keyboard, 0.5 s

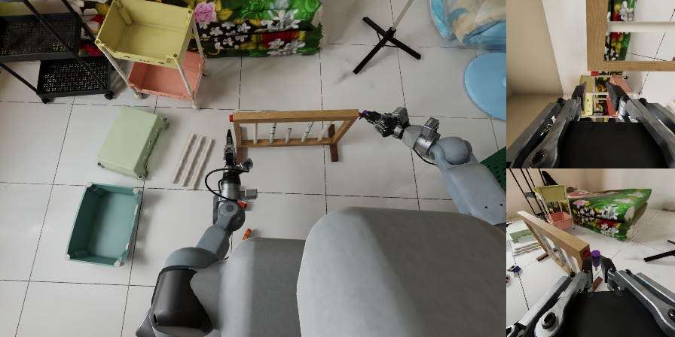R 413 903 467, -63 43 65, 72 0 69, 15. L -82 912 390, -4 0 100, 1 100 0, 36. Camera 1201, 0 96 28, 100 0 0

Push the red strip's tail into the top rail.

R> a8 r1 x15 L> x1
